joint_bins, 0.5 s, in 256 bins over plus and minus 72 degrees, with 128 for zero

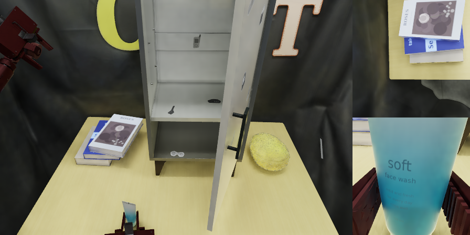R joints 1 46 -5 -95 30 -22 29, 469 -72 49, 35 93 -9, 94 -35 -1, 38. L joints -69 47 -41 -112 -109 128 -36, 342 397 501, 55 1 -83, -52 -78 -36, 92. Camera 381 -604 850, 37 72 -58, 89 -46 0

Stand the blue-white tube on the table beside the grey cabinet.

127 128 129 129 128 127 127 95 128 128 128 128 128 128 128 255
